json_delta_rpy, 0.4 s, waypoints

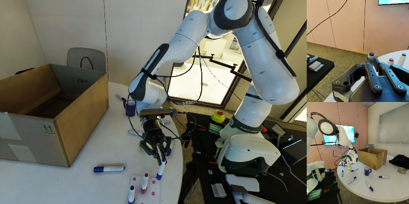R 392 258 141, -41 89 -21, 91 41 -2, 17. Camera 445 532 553, 4 -85 -53, -98 -13 14

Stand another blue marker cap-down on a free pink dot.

{"arm": {"position": {"x": 16.8, "y": -0.4, "z": -14.7}, "rotation": {"roll": -1.3, "pitch": -1.3, "yaw": -0.1}, "grip": 0.00}}
